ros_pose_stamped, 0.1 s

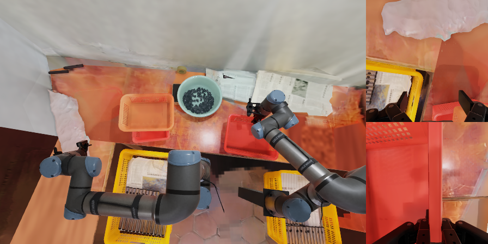R 492 -61 106, -11 0 -99, 99 -6 -11, 12. L 159 854 259, 25 6 -97, 94 24 26, 88. Camera 120 356 1231, 27 3 -96, 12 -99 0
right_pose: {position: {x: 0.4921, y: -0.0606, z: 0.1060}, orientation: {x: -0.727, y: -0.684, z: 0.041, w: 0.039}}
right_gripper: {position: 0.0122}
left_pose: {position: {x: 0.1585, y: 0.8545, z: 0.2591}, orientation: {x: 0.607, y: 0.784, z: 0.103, w: 0.081}}
left_gripper: {position: 0.0876}

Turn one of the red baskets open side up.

right_pose: {position: {x: 0.5013, y: -0.0608, z: 0.0959}, orientation: {x: -0.726, y: -0.683, z: 0.060, w: 0.061}}
right_gripper: {position: 0.0004}
left_pose: {position: {x: 0.1585, y: 0.8545, z: 0.2591}, orientation: {x: 0.606, y: 0.784, z: 0.103, w: 0.081}}
